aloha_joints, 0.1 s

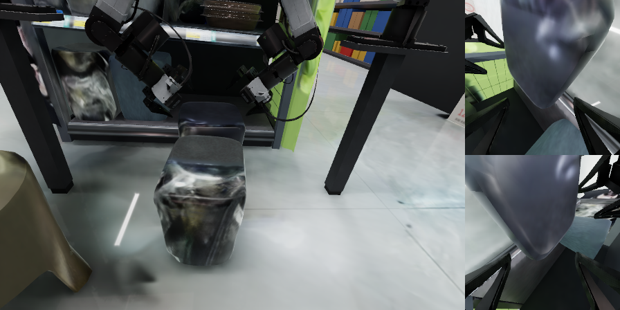R joints 63 158 34 79 -5 -99, 148 -92 156, 25 66 -71, 18 69 70, 98. L joints -73 158 34 77 -8 84, 122 83 153, 34 -61 -72, -31 65 -70, 98. Camera -525 4 385, 84 -12 -53, -8 -99 9
[-1.276, 2.755, 0.596, 1.348, -0.148, 1.462, 1.00, 1.093, 2.757, 0.588, 1.375, -0.084, -1.727, 1.00]

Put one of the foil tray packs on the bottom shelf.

[-1.267, 2.884, 0.675, 1.392, -0.172, 1.417, 1.00, 1.074, 2.884, 0.660, 1.415, -0.107, -1.694, 1.00]
